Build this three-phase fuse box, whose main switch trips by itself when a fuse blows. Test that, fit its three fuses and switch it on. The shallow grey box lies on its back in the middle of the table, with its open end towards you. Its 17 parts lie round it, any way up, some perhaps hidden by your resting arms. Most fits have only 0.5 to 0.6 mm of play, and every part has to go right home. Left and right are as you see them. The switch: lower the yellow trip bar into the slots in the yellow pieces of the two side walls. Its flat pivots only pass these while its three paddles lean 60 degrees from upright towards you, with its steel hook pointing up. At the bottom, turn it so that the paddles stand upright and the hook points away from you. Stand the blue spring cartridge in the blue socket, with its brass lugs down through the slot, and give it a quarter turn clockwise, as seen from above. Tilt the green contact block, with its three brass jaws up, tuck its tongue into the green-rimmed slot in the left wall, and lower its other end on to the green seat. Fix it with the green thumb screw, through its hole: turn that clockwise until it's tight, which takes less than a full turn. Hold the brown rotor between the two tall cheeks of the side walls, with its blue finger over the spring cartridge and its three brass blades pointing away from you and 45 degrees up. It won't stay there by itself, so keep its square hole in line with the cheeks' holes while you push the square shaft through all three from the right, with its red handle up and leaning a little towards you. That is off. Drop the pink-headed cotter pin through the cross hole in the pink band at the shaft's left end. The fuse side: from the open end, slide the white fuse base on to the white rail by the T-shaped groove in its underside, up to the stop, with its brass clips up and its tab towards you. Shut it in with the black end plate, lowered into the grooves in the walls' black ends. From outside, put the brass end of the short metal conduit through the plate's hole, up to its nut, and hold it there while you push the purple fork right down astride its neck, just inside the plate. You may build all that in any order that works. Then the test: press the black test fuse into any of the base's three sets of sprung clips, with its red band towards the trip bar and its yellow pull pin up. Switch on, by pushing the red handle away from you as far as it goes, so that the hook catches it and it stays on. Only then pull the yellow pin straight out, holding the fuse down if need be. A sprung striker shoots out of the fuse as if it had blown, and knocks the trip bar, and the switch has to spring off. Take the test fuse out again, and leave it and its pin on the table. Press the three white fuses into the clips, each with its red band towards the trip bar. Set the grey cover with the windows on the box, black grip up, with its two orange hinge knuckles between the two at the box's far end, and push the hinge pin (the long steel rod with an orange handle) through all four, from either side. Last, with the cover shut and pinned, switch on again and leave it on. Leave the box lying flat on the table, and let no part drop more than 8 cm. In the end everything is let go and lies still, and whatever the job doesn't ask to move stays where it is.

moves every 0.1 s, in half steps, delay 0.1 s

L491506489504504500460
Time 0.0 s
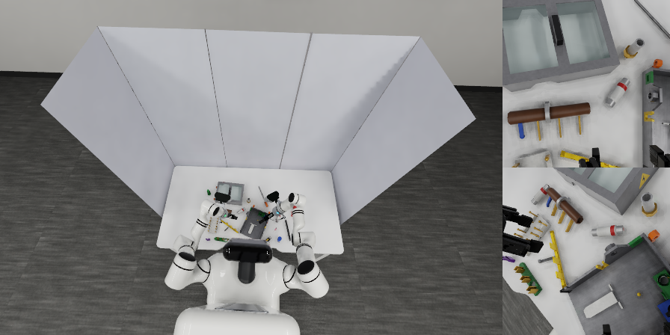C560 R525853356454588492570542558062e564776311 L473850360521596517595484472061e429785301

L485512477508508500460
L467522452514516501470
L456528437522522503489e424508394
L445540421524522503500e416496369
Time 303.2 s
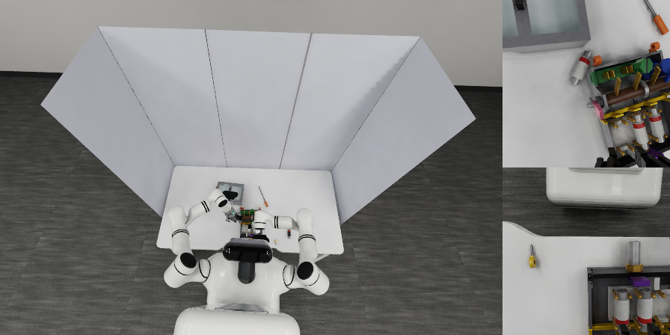C560 R510852345491598519400492495025e569757323 L485847352523597495595476479026e422759326

R528486528509486546500e646514433
R528476526511482557500
R535468524511488551500
R533462520509494542500
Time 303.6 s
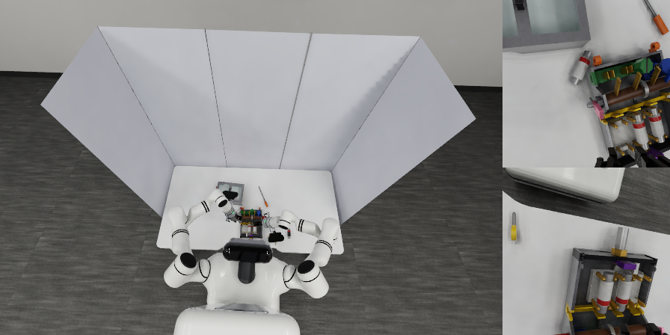C560 R512848349455587521412459477025e594757312 L485847352523597495595476479026e422759326

R523460519506494538500
R521464519504496534500e536532432
R515458515504496540500e519568413
R514460499503492546500
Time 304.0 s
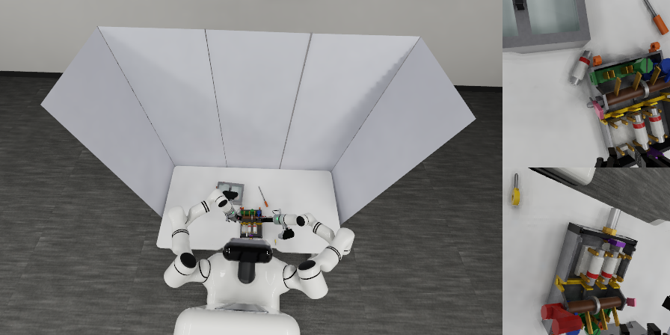C560 R517838355432570523428441464025e605758301 L485847352523597495595476479026e422759326

R510464493503492544500
R502462498503492542500
R498470498502494532500
R496478500501496522500
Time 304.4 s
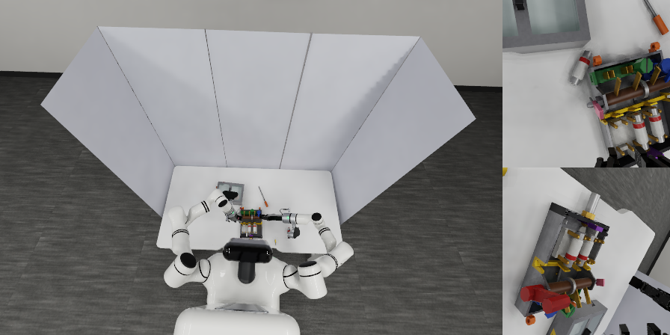C560 R520831355414547520449426456025e602770291 L485847352523597495595476479026e422759326

R494486500503498512500
R492494502
R494496500
R496498500
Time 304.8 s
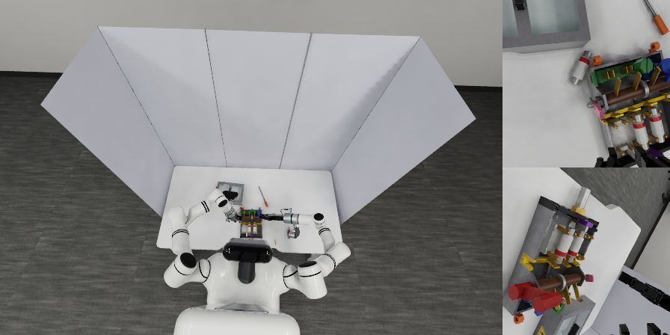C560 R520829355411540520455423454025e600772292 L485847352523597495595476479026e422759326

R498498500
R498496500
hold
hold
hold
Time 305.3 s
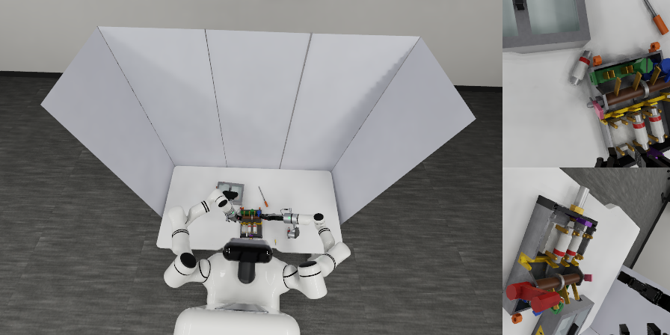C560 R520828355410540520456423454025e600772292 L485847352523597495595476479026e422760326

hold
Le505526486
Le514550473
L500502496e524558466
Le532560464
L494504494e540562460
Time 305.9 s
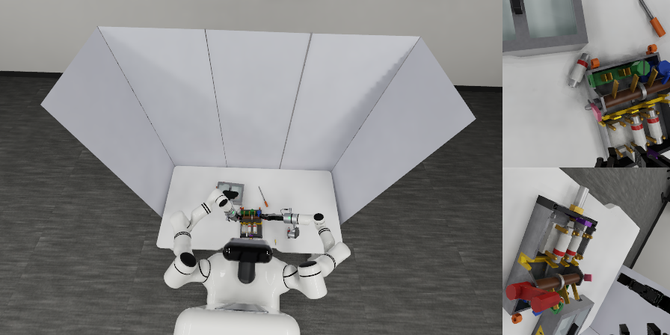C560 R520828355410540520456423454025e600772292 L486846353524597496595476478026e425767322

L489508491e549562455
L492506492e559560454
L489506491496496500500e567554454
L487506487494494502500e573548454
